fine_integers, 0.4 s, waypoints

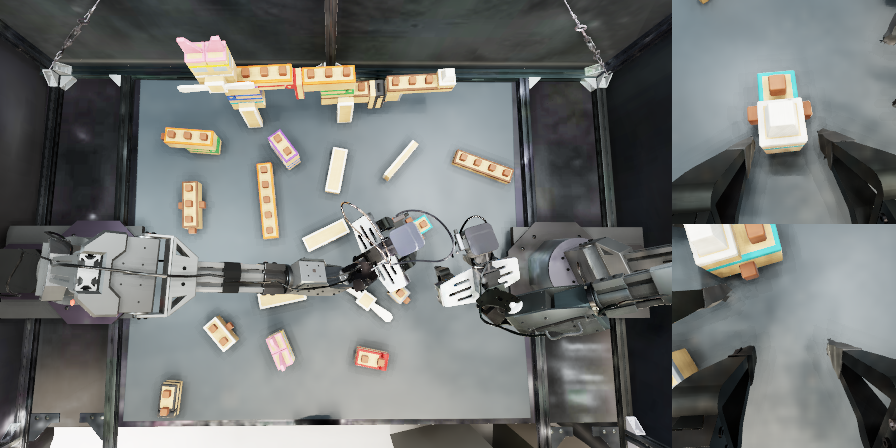R 13 -245 45, 38 19 -91, 33 -94 -6, 54. L 67 -153 23, 39 -66 -64, -86 -51 1, 50. Camera 0 0 850, 11 -2 -99, 0 -100 2
1290,-24541,4536,-29082,-4759,-6205,5400,6730,-15349,2274,21865,-12441,10163,4998

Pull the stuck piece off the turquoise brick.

1284,-24525,4553,-29074,-4760,-6201,5400,7038,-15347,1763,22103,-12110,10224,4932
